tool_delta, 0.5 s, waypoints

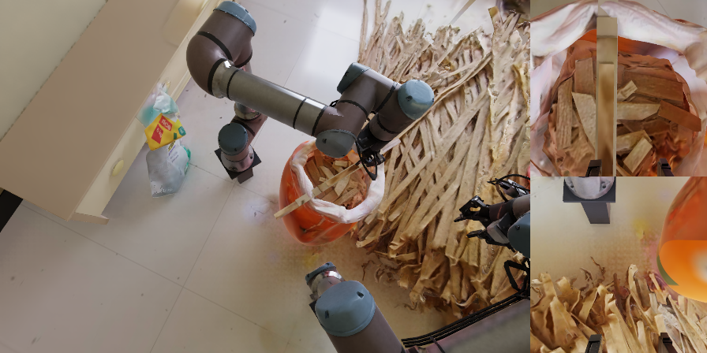R 568 775 61, -10 99 -9, -54 2 84, 46. L 285 817 286, -11 99 -8, -54 1 84, 45. Camera 1490, 0 97 26, 100 0 0

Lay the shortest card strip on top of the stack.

R500500500500500500501 L464530440500500500501
